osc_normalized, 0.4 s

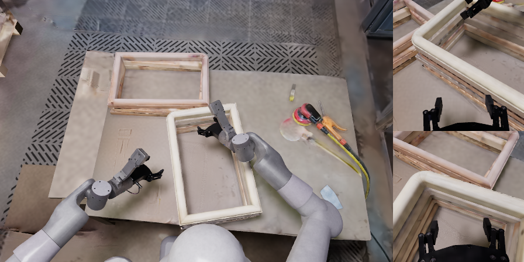R 580 9 242, 62 46 -63, 58 -81 -2, 71. L 392 210 251, 61 -52 -60, -65 -76 0, 70. Camera 64 34 1314, 41 2 -91, 5 -100 0

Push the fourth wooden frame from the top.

[-0.211, -0.585, 0.026, 0.014, -0.012, 0.268, -1.00, 0.000, 0.000, 0.000, 0.000, 0.000, 0.000, -1.00]
